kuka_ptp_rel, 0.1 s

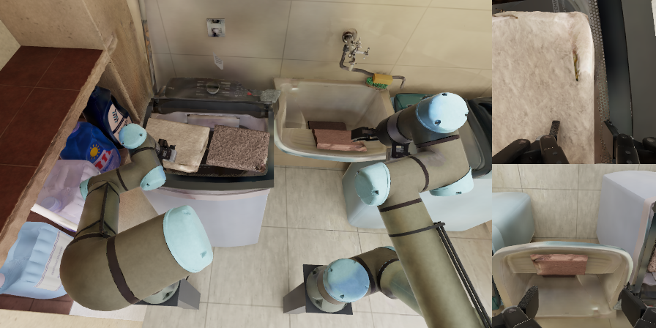R joints -71 -53 -113 -78 81 18, 367 -363 415, 46 1 -89, 1 100 1, 88. L joints -61 -76 -139 -41 80 308, 423 335 134, 30 -3 -95, -94 16 -30, 50. Camera -138 5 1059, 53 0 -85, 4 -100 2

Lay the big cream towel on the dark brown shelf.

L: PTP_REL {A1 0.06, A2 0.20, A3 0.04, A4 -0.18, A5 -0.02, A6 0.06}
L: GRIP(9.8)
